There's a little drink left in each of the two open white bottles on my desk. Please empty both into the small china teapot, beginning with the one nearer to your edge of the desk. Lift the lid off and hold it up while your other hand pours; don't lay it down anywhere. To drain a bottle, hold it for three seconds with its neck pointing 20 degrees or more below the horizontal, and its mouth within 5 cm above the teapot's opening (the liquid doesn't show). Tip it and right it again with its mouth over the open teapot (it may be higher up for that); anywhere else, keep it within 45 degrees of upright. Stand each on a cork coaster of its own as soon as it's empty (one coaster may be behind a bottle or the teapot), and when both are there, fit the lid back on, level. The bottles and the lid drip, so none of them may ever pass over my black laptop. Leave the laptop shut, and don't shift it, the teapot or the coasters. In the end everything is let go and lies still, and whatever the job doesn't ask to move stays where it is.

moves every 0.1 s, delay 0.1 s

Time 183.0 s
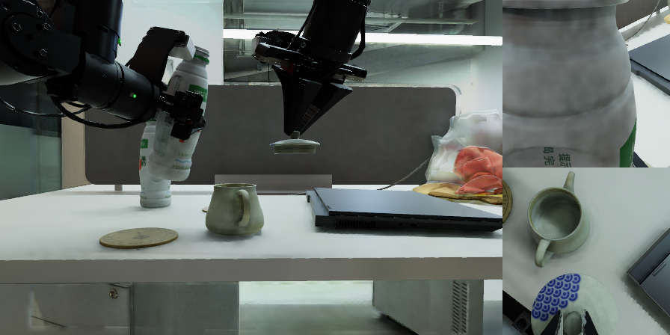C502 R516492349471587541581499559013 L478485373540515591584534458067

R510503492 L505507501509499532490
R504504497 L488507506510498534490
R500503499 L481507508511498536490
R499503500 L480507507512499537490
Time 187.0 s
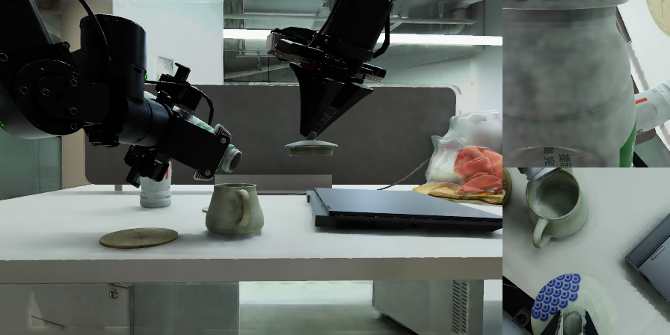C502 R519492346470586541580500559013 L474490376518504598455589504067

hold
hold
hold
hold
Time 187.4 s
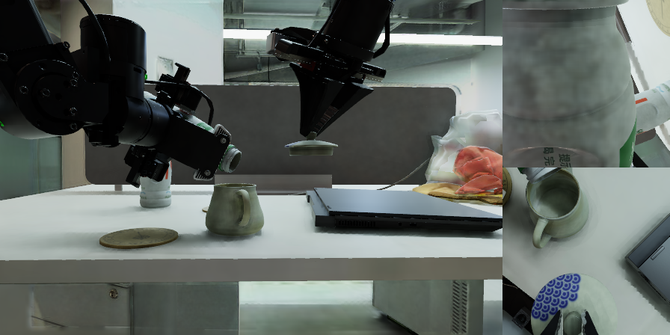C502 R519492346470586541580500559013 L474490376518504598455589504067

hold
hold
hold
hold
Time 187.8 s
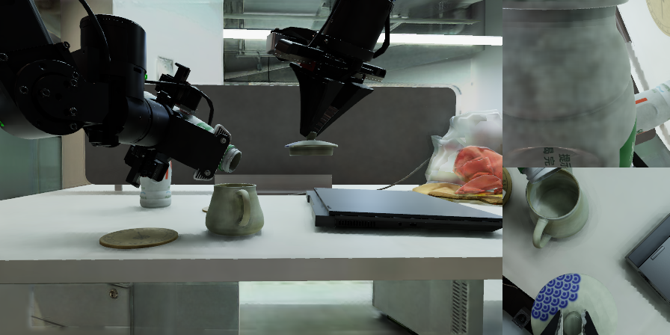C502 R519492346470586541580500559013 L474490376518504598455589504067

hold
hold
hold
hold
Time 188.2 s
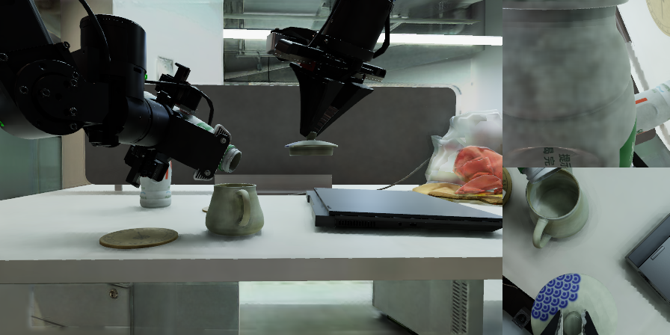C502 R519492346470586541580500559013 L474490376518504598455589504067

hold
L499499501499500496490
L497499501497500493490
L495499502494501483490
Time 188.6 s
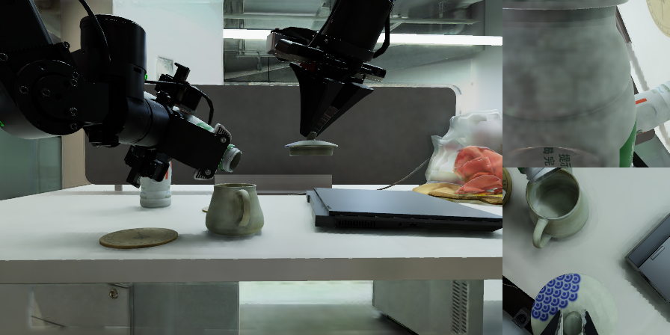C502 R519492346470586541580500560013 L474490376518505598457590503067

L494498503491501476490
L496496502489501469490
L498496502487501465490
L503494500487502463490
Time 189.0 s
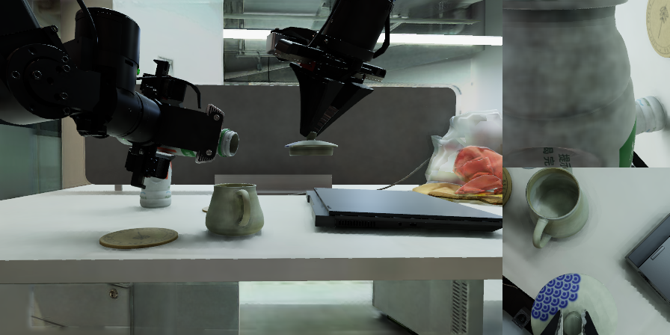C502 R519492346470586541580500560013 L472490376519511598484598492067

L506494499487502463490
L510494497487501463490
L512494496487501463490
L516493495487501462490
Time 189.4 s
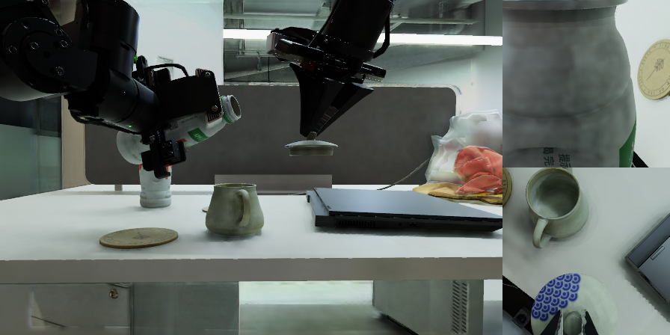C502 R519492346470586541580500560013 L474489376525516595527593477067

L519493494486501462490
L522494494487501463490
L522495495487501465490
L516495509488501467490
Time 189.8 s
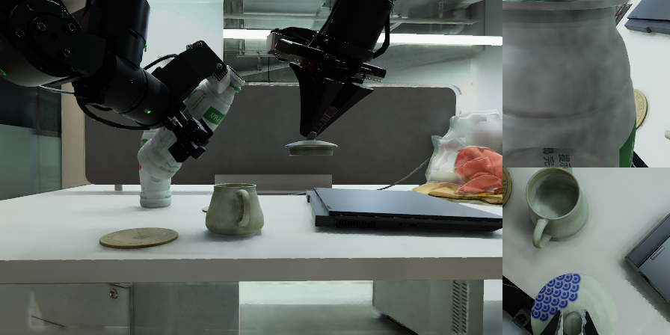C502 R519492346470586541580500560013 L480488374533519592563568463067

L511496522489501469490
L506497544489500469490
L504496560489500468490
L510502565489500469490
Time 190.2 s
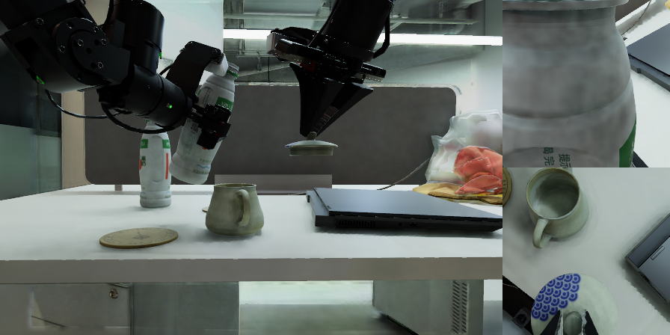C502 R519492346470586541580500560013 L485487385540517590583534457067

L517509561490501472490
L519519547493502481490
L515523536495502488490
L507521523498501494490
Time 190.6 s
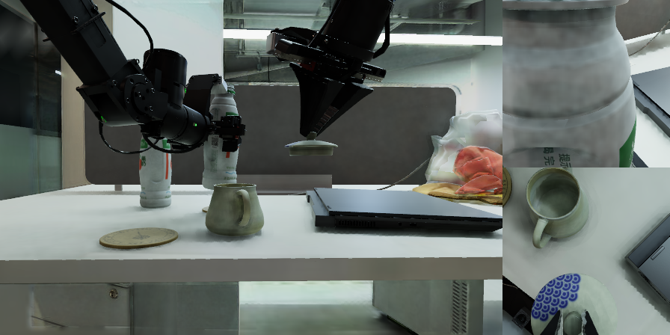C502 R519492346470586541580500560013 L489493407543516589589504455067

L503516513501500496490
L501508506502500498490
L501502503502501498490
L500497502
